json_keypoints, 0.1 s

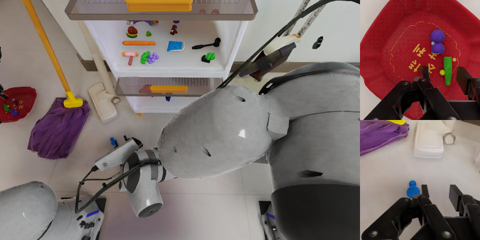R 279 260 55, 72 51 -47, 59 -81 2, 38. L 470 874 65, -16 -16 -97, -68 73 -1, 46. Camera 66 3 711, 43 1 -90, 2 -100 -1
{"right": {"points": [192.1, 198.1, 110.9, 261.5, 282.9, 54.1, 295.6, 236.1, 55.4]}, "left": {"points": [488.9, 893.8, 181.9, 447.4, 898.4, 64.7, 492.2, 850.0, 65.5]}}

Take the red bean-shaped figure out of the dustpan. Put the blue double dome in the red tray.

{"right": {"points": [187.7, 151.5, 115.1, 266.1, 230.1, 61.2, 295.2, 180.1, 61.5]}, "left": {"points": [468.9, 849.7, 196.3, 424.4, 853.6, 80.1, 469.4, 805.4, 80.0]}}
